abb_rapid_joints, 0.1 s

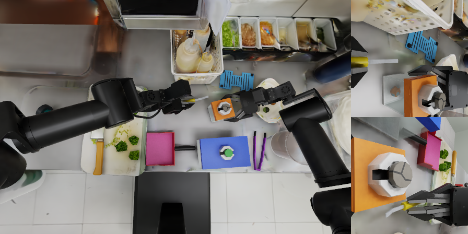R joints -30 -41 42 -62 -16 -19 82, 412 -202 48, -19 80 -57, 97 23 0, 64. L joints -67 31 -100 -91 60 20 -10, 445 -66 61, 17 -73 -66, -97 -24 1, 16. Camera 293 -6 707, 14 -1 -99, 0 -100 1
T_ROB_R: MoveAbsJ [-29.9,-41.5,42.3,-62.3,-15.8,-18.9,82.1], vmax, fine, tool0;
T_ROB_R: g_MoveTo 64.1;
T_ROB_L: MoveAbsJ [-67.4,30.7,-99.8,-90.9,59.9,20.1,-9.8], vmax, fine, tool0;
T_ROB_L: g_MoveTo 15.9;

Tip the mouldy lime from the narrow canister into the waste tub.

T_ROB_R: g_MoveTo 54.0;
T_ROB_L: MoveAbsJ [-66.9,28.5,-99.4,-88.6,59.9,19.5,-9.6], vmax, fine, tool0;
T_ROB_L: g_MoveTo 0.0;
